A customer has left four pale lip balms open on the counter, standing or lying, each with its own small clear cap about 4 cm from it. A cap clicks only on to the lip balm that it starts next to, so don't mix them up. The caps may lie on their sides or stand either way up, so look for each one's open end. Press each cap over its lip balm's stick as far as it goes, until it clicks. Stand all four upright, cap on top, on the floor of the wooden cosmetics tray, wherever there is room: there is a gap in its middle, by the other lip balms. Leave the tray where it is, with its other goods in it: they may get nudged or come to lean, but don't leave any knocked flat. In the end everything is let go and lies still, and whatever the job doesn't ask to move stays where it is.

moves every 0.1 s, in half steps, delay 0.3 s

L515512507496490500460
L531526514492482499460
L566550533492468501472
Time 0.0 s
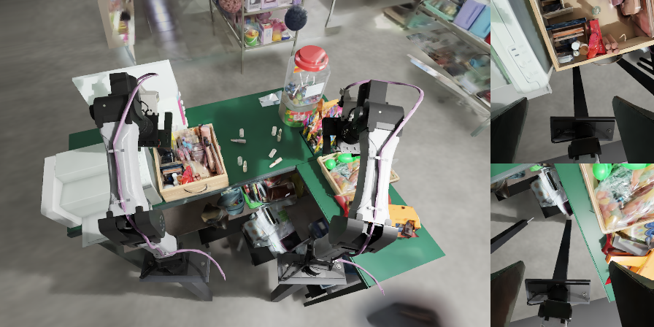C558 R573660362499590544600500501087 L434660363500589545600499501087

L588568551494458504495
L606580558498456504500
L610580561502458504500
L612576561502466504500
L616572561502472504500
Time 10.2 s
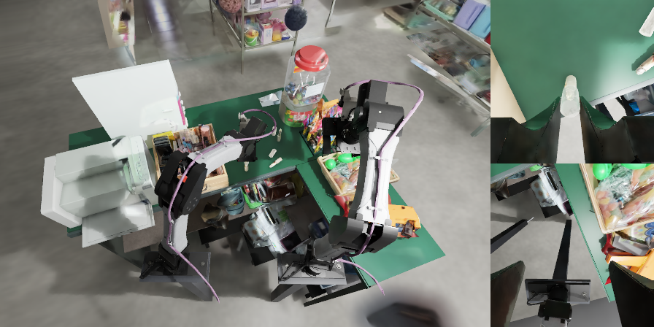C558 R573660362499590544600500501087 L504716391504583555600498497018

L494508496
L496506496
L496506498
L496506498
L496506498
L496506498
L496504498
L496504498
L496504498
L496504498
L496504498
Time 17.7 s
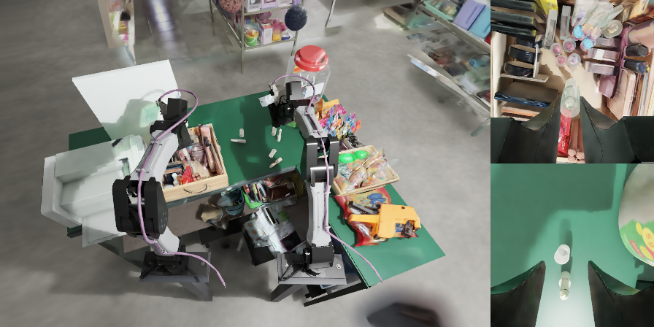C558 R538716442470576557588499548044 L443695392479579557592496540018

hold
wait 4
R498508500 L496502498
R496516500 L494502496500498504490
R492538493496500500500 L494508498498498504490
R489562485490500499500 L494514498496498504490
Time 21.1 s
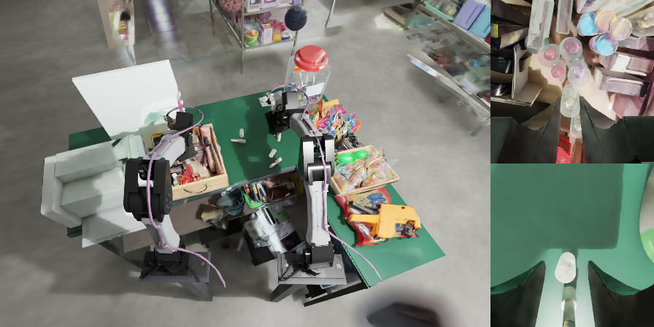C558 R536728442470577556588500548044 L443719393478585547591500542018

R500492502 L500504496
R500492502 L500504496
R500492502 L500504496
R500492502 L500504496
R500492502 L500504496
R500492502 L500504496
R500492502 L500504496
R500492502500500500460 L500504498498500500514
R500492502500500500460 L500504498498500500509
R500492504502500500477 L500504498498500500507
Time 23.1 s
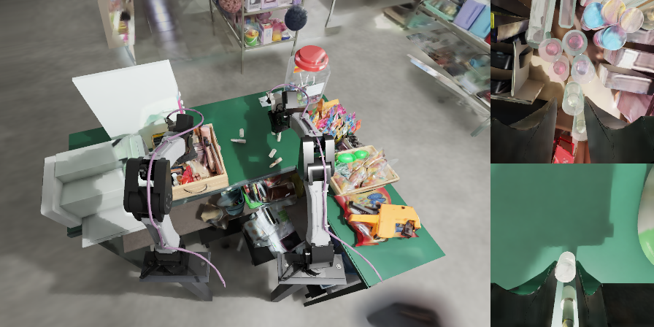C558 R536727442470577556588500548018 L443720392477586546591502542027

R511380489508506501490 L499404516508500499500
R518362481510510501490 L497396514510500499500
R528390472510514501490 L479394482510500499500
R534424471510516501490 L461390457512500499500
R530486472502516500490 L444390425512502499500
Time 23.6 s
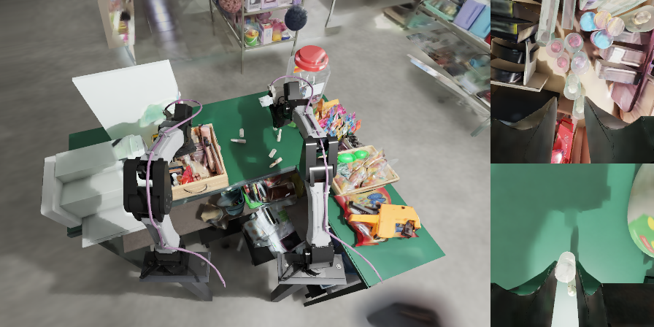C558 R537713439470578555588500547018 L443710392477588542591503542027

R526538476492514499490 L437394409510508499500
R523568486486512499490 L441416403506518498500
R521572488484508499490 L450442402500528496500
R519558493488506499490 L462464417498530496500
R516556495488506499490 L474476428496530496500
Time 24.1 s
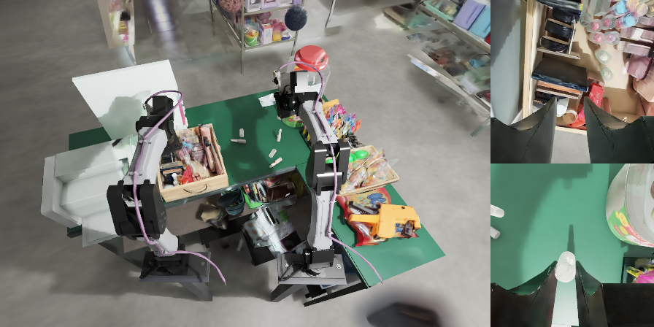C558 R538695435473572564591496542018 L433691380476587544590502545027

R517556493488506499490 L488484451498526496500
R517554493488506499490 L495488465500522498500
R517556493488504499490 L501492482502516498500
R516554495488504499490 L503496488502512498500
R517554493488504499490 L505496490502508498500
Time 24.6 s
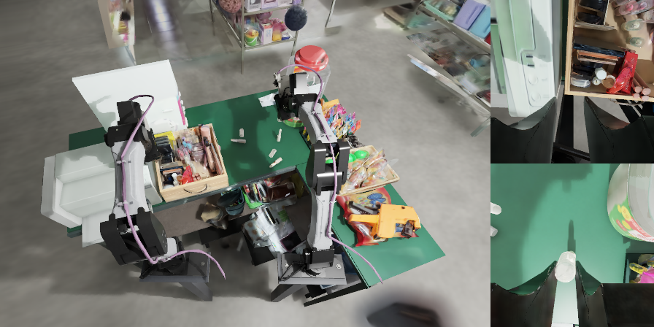C558 R539697435474573564591497540018 L423682365482587545593501536027

R514548495490504499490 L505496492502506498500
R508542497492502499490 L505496492
R504532500494500500490 L504496494
R500524500 L504496494
R500514500 L504500494
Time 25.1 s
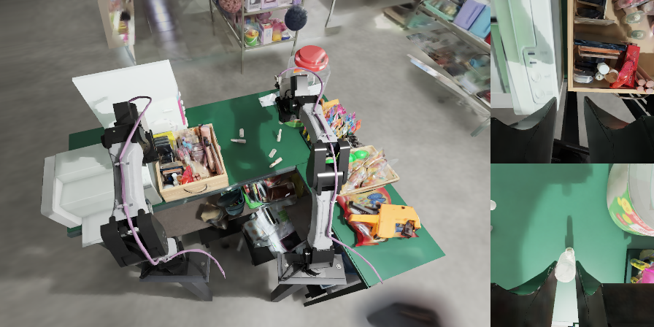C558 R541700434475574562592498539018 L423682364484588545595501531027

R500504500 L502504496
L500508496
L500508498
L500506498
hold
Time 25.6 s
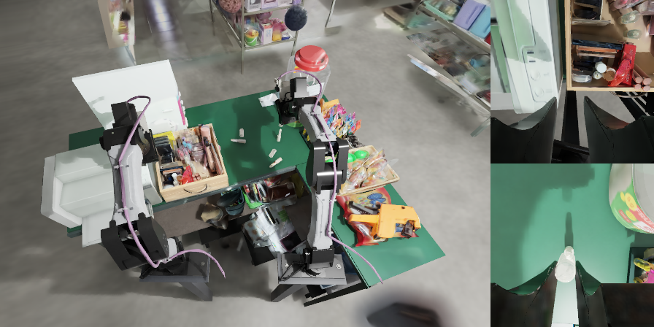C558 R541704434476576561592499539018 L423681363485587548595500530027

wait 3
R502502500500502498490
R504506500498502498490
R504514500
R504520500496502498490
R504526498494502498490
R504528498494502498490
R504528498494502498490
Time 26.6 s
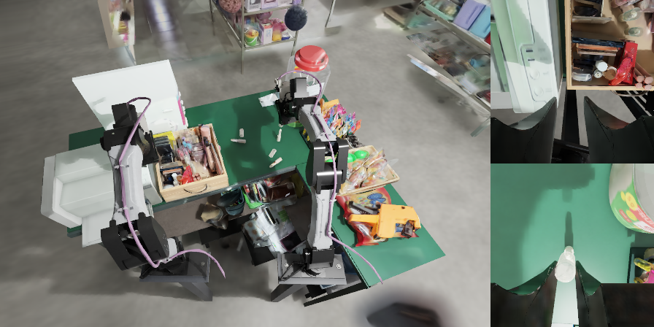C558 R541704434476576560592499539018 L424682363486587547595500530027

R504526498494502498490
R504528498494502498490
R504528498494502498490
R504534498
R504540498498502500490
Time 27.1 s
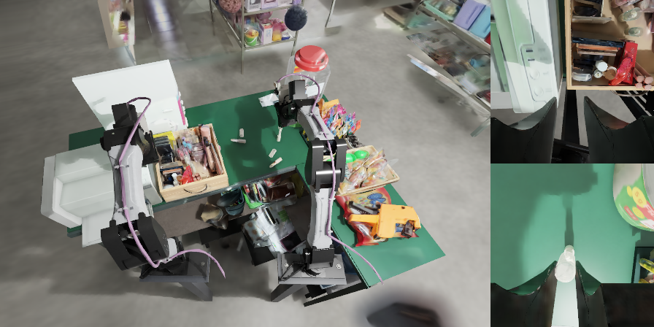C558 R541709434476578558592500539018 L424682363486587547595500530027

R504544496
R504548494498502502490
R503542492
R503534492
R500522494
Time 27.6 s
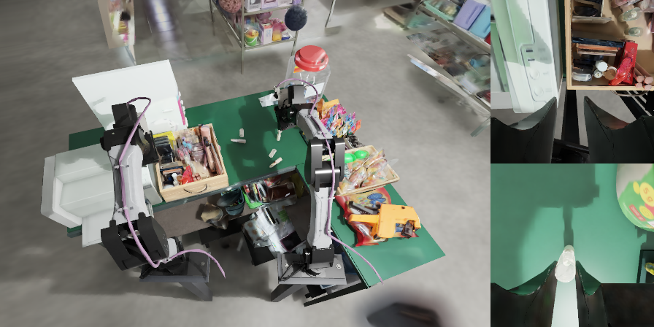C558 R541715434476578558592500539018 L424682363486587547595500530027

R500516494
R498512494
R498512496
R498510496
R500510496
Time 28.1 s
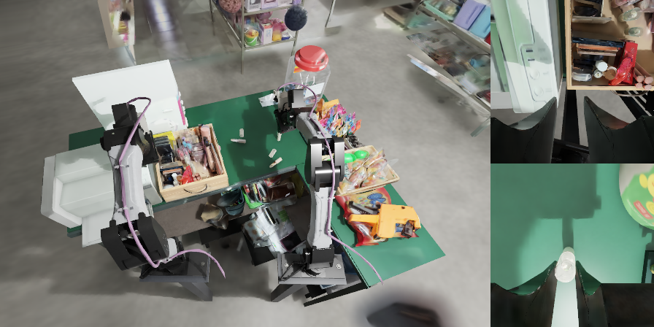C558 R542718434476578558592500538018 L424682363486587547595500530027

R500508496
R500506498
hold
hold
hold
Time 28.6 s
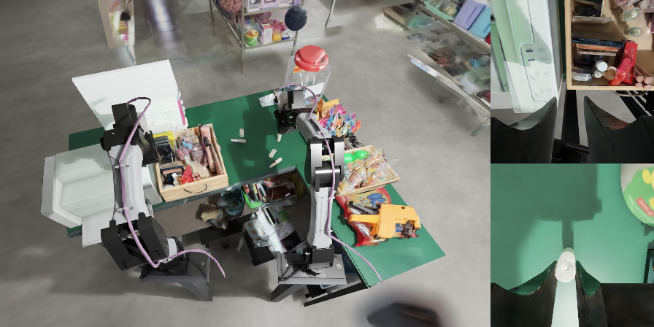C558 R542719434476579557593500538018 L424682363486587547595500530027

R501532486490500499490
R504562470482500497490
R508592452472500496490
R511620437462502493490
R514636425456502493490
R515650415451502490490
R514644419453502490490
R514640421455502490490
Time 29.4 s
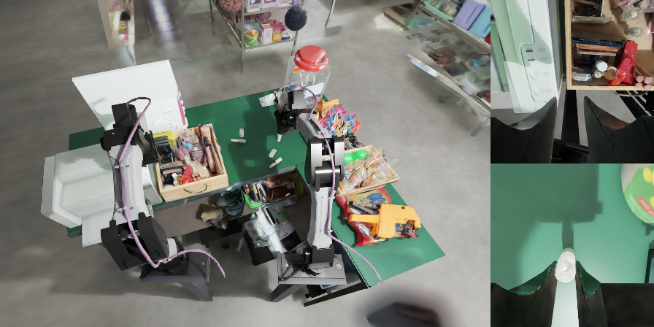C558 R542720433476579557593501538018 L424682363486587547595500530027

R510600447468502494490
R504558474482500497490
R501526490494500500490
R497492508504500500490
R498494502
R498496502
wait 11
R502484502
R502470502
R498442502
R497412508
R466396499510494501490
R435392487514490501490
R395390462514484501490
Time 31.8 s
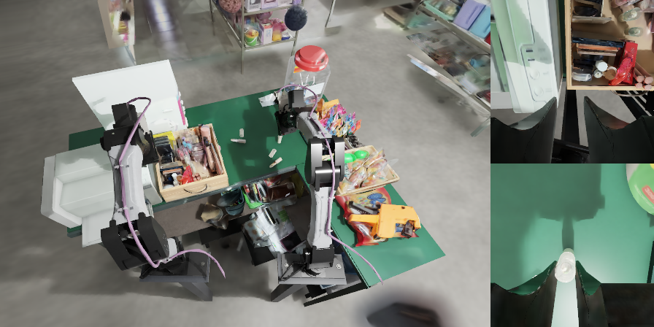C558 R542719431476581553593503537018 L424682363486587547595500530027

R366370449518480501490
R356360439520480504490
R363368433518482505490
R369384430516484505490
R373390428516486505490
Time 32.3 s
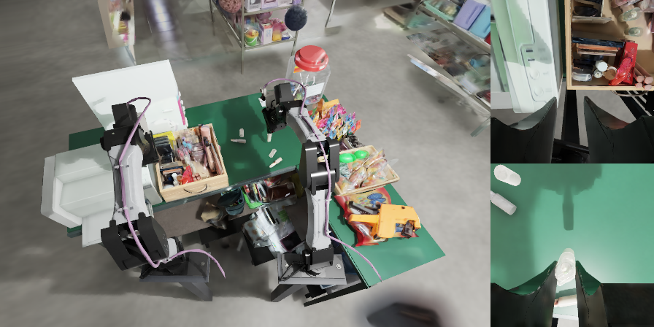C558 R525708425472582550589502546018 L424682363486587547595500530027

R369388428517486507490
R369380430519486510490
R363386437521484512490
R358398441521480512490
R355432453519476512490
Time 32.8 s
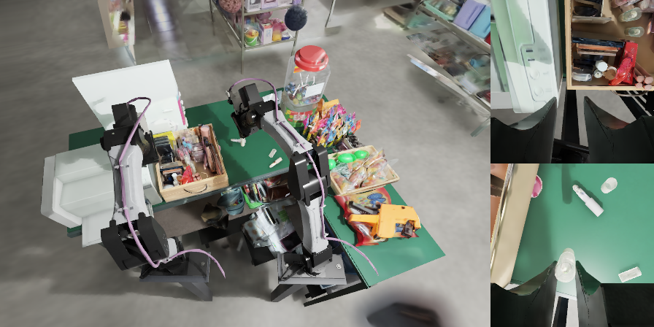C558 R496698409464581546580502560018 L424682363486587547595500530027

R350472464515470511490
R371514478509472507490
R391528485506474504490
R428514492506482504490
R452494496508486505490
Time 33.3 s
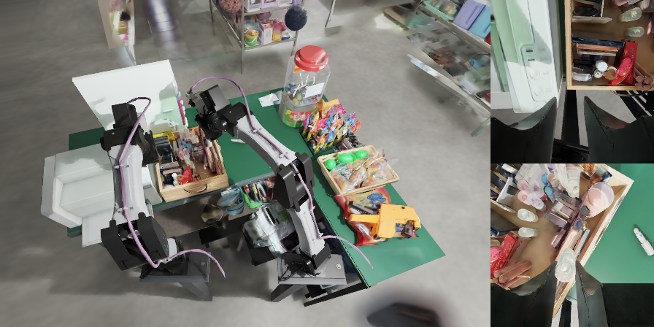C558 R465687398451574545568500573018 L424682363486587547595500530027

R472482500508490507490
R480480502508492507490
R484482499506492504490
R486482497506494504490
R486482497506494504490
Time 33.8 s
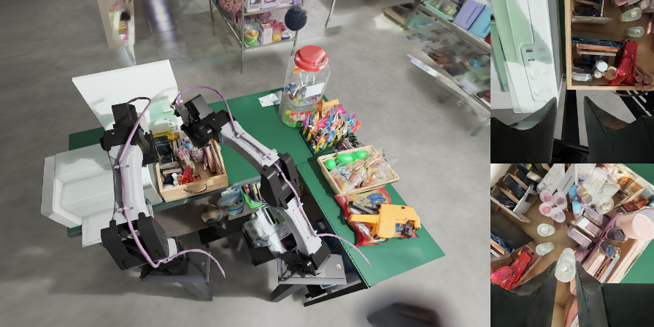C558 R454695397448575541562501578018 L424682363486587547595500530027

R486482497506494504490
R488484495504494502490
R488484495504494502490
R488484497504494502490
R492486497504496502490
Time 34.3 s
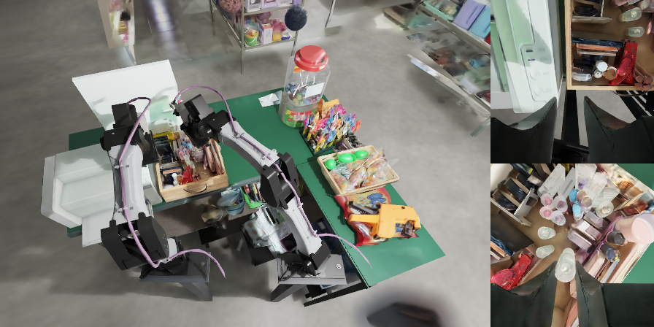C558 R454695397447574541562500579018 L424682363486587547595500530027

R496490500
R500496500
R500496500
hold
R500496500
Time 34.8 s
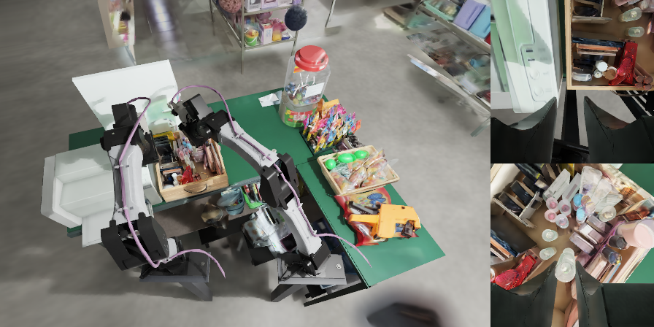C558 R452693397446573541560500580018 L424682363486587547595500530027

R500496500
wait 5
R500502498498500500490
R502508496496500498490
R502522498494500496490
R500536498492500495490
R498556500491500493490
R500572500489500491490
R500582500487500489490
R502586498487500487490
R502584496491500491490
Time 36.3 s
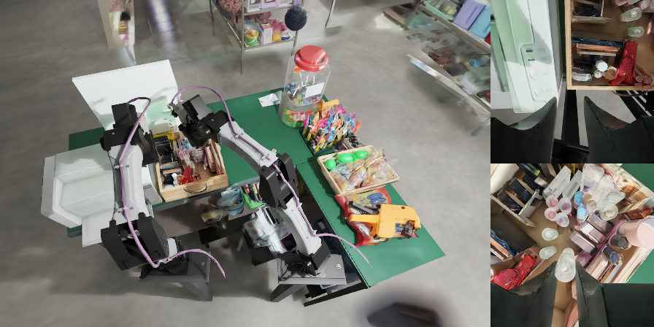C558 R452696397447575540560500580018 L424682363486587547595500530027

R504578496494500496490
R509576491496498496490
R518582481493498491490
R522590478489498489490
R522600476487500485490
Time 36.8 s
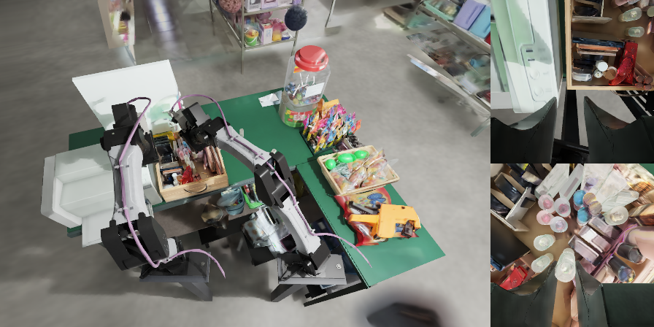C558 R450705399447575539560500580018 L424682363486587547595500530027

R524602476483500485490
R524604474481500482490
R526604474481500480490
R526604472481500480490
R526604474479500480490
